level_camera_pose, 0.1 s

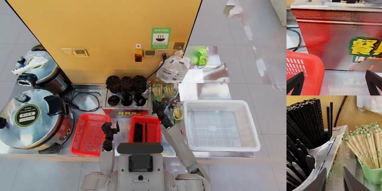R 83 1191 519, -33 20 92, 91 32 26, 24. L -268 1280 375, -2 38 92, 100 -1 3, 89. Camera 1444, -1 90 44, 100 1 0
R521798380467520592591532526024 L433820344498538592600499503089

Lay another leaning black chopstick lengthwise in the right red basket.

R521794389466512593590532529024 L434820344498538592600499503089
